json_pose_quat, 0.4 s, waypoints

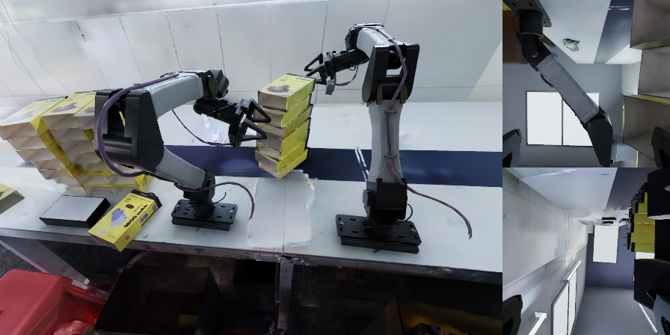R 468 -47 291, 5 94 -33, -100 3 -5, 90. L 150 69 250, 1 -92 -39, 100 2 -3, 90. Camera -393 -17 572, 74 19 -65, 18 -98 -8
{"right": {"position": [0.468, -0.047, 0.291], "rotation": [0.430, -0.578, 0.575, 0.387], "gripper": 0.090}, "left": {"position": [0.150, 0.069, 0.250], "rotation": [0.386, 0.577, 0.601, -0.396], "gripper": 0.090}}

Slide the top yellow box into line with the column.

{"right": {"position": [0.461, -0.043, 0.285], "rotation": [0.426, -0.575, 0.578, 0.391]}, "left": {"position": [0.150, 0.069, 0.251], "rotation": [0.386, 0.577, 0.600, -0.397]}}
